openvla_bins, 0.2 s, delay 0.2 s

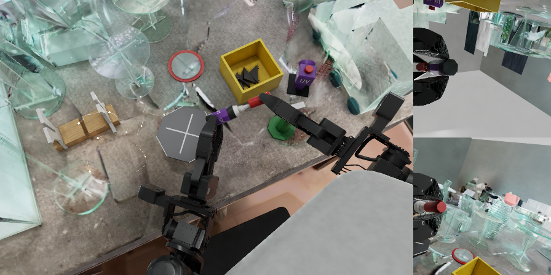R 118 -78 649, -77 -57 29, 32 5 95, 19. L 19 -34 679, 23 -97 -2, -30 -5 -95, 27. Camera 836, 0 -30 -95

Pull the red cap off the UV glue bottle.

133 126 126 128 128 128 1 124 130 129 128 128 128 0
